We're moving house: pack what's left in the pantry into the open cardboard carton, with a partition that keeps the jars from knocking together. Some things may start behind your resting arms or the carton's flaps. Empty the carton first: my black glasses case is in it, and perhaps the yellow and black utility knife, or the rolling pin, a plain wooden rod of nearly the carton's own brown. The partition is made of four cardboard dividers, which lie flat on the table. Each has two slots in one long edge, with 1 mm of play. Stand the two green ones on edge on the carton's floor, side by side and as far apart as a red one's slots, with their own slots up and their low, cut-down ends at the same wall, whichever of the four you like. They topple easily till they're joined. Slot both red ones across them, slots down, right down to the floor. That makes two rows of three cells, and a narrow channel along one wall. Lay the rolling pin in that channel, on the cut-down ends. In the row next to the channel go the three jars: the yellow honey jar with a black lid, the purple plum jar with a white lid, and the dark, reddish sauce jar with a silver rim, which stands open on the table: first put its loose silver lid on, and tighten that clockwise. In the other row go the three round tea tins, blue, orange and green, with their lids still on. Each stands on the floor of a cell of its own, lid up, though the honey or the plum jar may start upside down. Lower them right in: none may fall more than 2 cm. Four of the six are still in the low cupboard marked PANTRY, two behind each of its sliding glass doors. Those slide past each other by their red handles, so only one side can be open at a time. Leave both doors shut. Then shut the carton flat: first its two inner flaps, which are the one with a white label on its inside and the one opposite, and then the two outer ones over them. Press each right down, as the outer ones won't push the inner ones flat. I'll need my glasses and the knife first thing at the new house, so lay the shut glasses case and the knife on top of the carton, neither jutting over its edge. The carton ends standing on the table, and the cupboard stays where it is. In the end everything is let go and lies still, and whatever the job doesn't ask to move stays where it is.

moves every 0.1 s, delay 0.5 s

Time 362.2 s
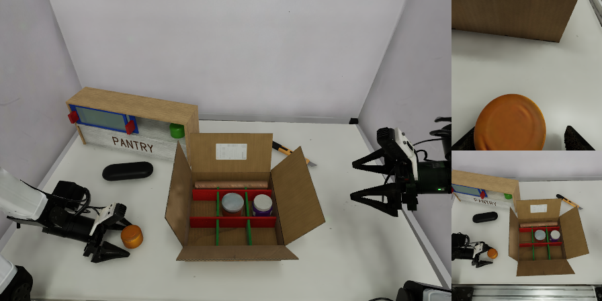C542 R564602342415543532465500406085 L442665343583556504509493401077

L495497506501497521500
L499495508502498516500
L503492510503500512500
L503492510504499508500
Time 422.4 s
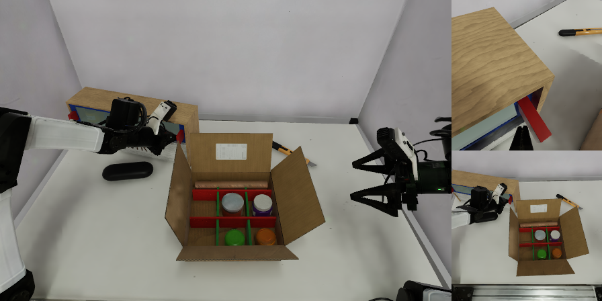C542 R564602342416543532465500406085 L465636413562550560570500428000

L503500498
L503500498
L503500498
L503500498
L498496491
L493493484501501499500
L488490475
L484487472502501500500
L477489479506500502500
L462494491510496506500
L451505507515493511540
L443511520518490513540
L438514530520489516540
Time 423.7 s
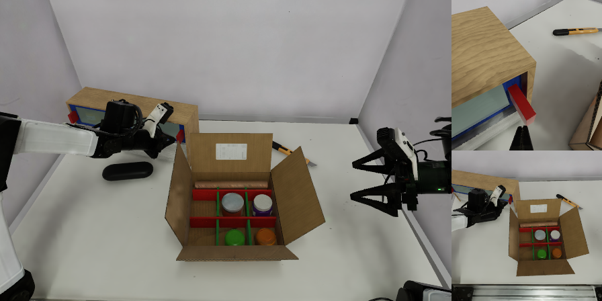C542 R564602342416543532465500406085 L465633405567548557566498425000

L436515533522488517520
L435513533523488519515
L434515533523487520506
L445515528517488517500
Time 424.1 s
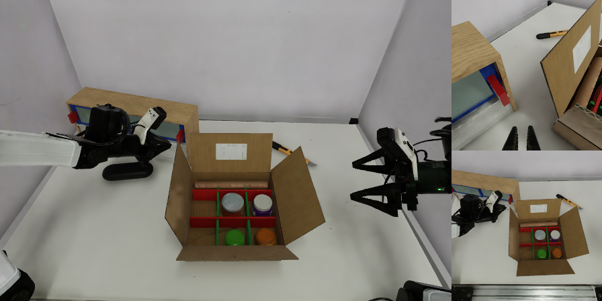C542 R565602342416543532465500406085 L460630399569543559562508422038

L444518528516487518500
L440522527515486519500
L445524523510486516500
L440525523510484517500
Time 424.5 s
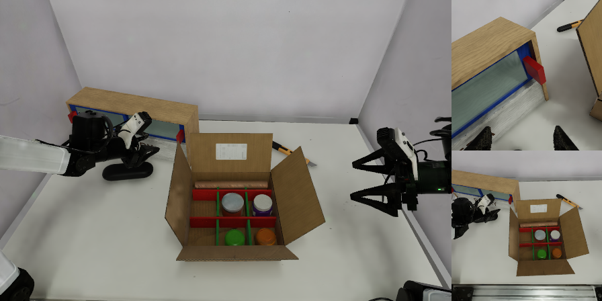C542 R565602342416543532465500406085 L448632403563537568562528427057

L439521523512484518500
L432520523515482521500
L426520522515481522500
L426517520516480523500
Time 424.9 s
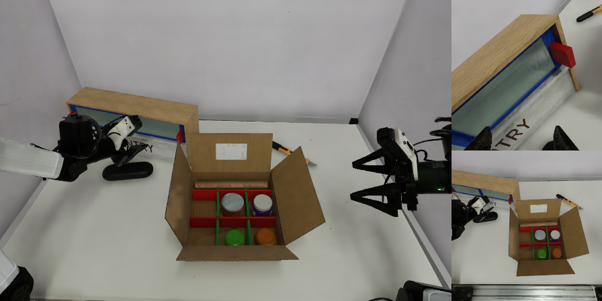C542 R565602342416543532465500406085 L439632407557530576559549436057

L427513519516480523500
L427511517516479523500
L427511515515478523500
L426510512514477524500
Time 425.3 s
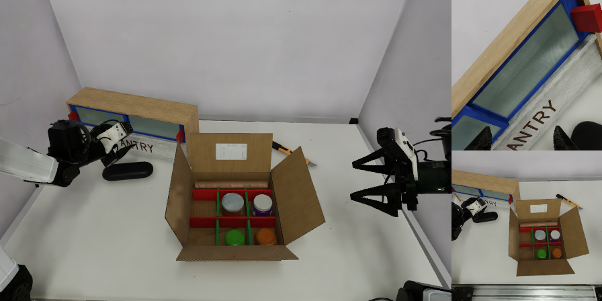C542 R565602342416543532465500406085 L427634411549524584553567449057

L426509510513477524500
L426508507512476523500
L425508505511475523500
L427510504510475522500
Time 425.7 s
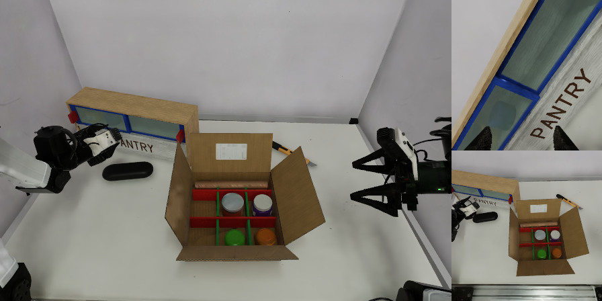C542 R565602342416543532465500406085 L414634414540515591543584468057

L427511503509474522500
L430513505506475519500
L432515505504475517500
L440516512501477512500
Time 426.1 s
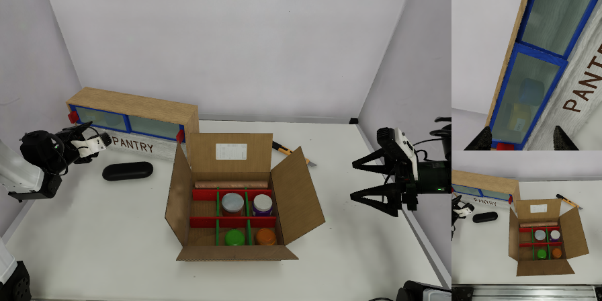C542 R565602342416543532465500406085 L403632415530506595529594485057

L447516518499479508500
L452514523498480505500
L456512519498481503500
L459515516497482501500
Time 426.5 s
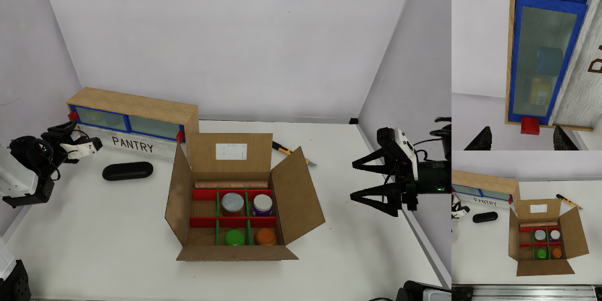C542 R565602342416543532465500406085 L391631416519498598511599500057

L462518514495484499500
L464518515495485498500
L465517516495485498500
L467518516495485498500
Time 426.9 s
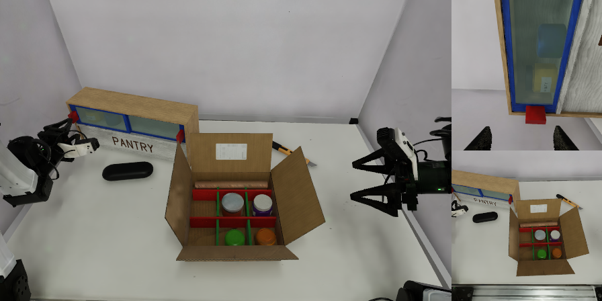C542 R565602342416543532465500406085 L385631420514495599501600505057

L467521516494485498500
L467522514494485497500
L468522511494486497500
L468522508494486497500
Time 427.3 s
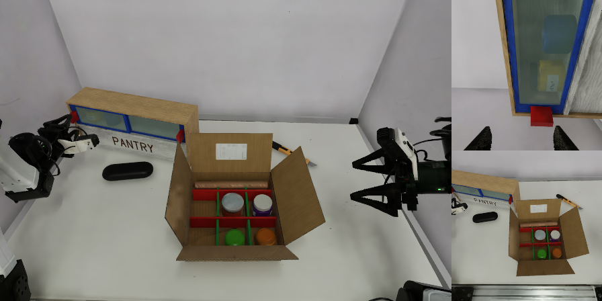C542 R565602342416543532465500406085 L384630423513493599500600507057

L468521507494486497500
L468521507494486497500
L468521507494486497500
L472519506494487498500
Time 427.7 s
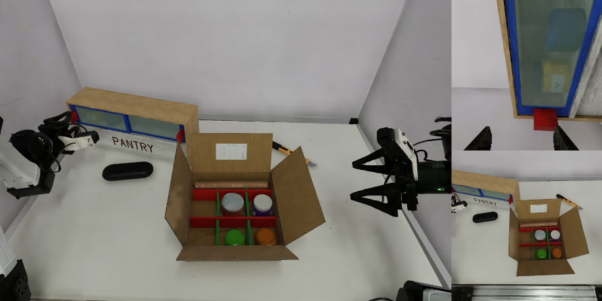C542 R565602342416543532465500406085 L384629425512493599500600508057

L475513502496488498500
L479504500498490499500
L484499500500493499500
L491498500501496500500
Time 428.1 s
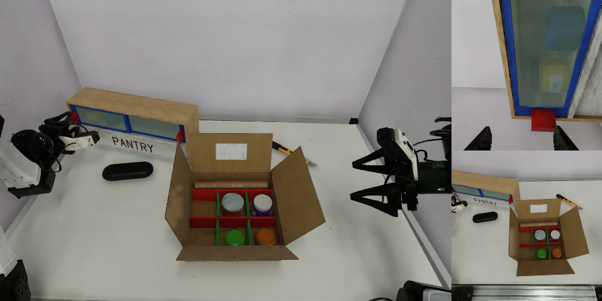C542 R565602342416543532465500406085 L383631426511494599500600506057

L497497500
L501498500
L502498500
L503498500
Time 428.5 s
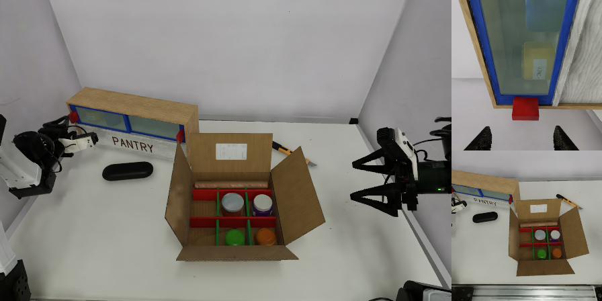C542 R565602342416543532465500406085 L377636427501499600501600501057

L502498500
L502498500
L502498500
L502498500
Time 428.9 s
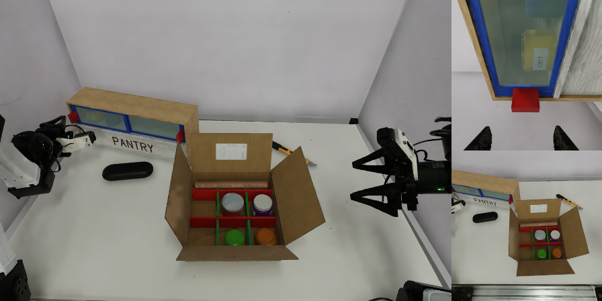C542 R565602342416543532465500406085 L376635427499499600501600501057

L502498500
L502499500
hold
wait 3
L500503506498500500500
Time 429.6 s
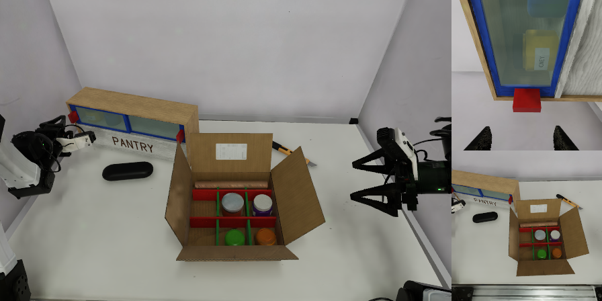C542 R565602342416543532465500406085 L376635427499498600501600502057

L499506513
L499506518
L500509519496499500500
L502510513495499500500
L502508511496499500500
L503507510496500500500
L503507511497499500500
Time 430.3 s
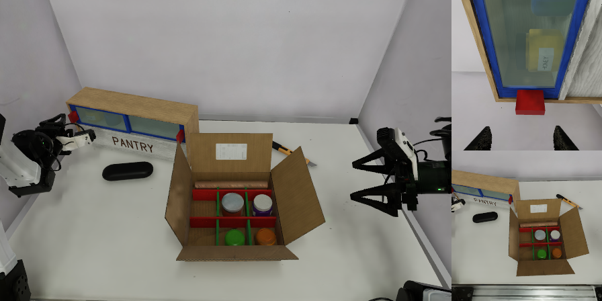C542 R565602342416543532465500406085 L375634430499496600500600504057

L503507509496499500500
L504506508497499500500
L503506508
L502505509
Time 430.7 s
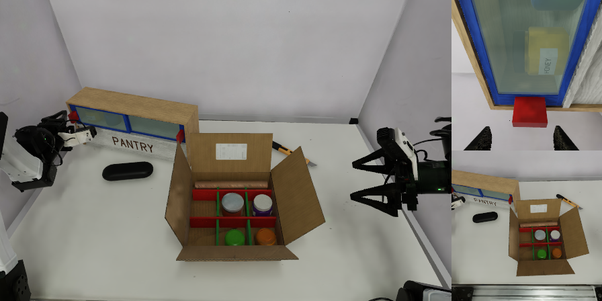C542 R565602342416543532465500406085 L375634434499497600501600503057

L502506507
L501506505
L501507502
L501507502
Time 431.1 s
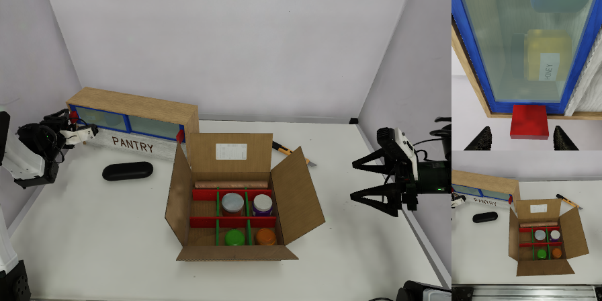C542 R565602342416543532465500406085 L375634436500497600501600503057

L501506502
L501506502
L501505501
L501504501
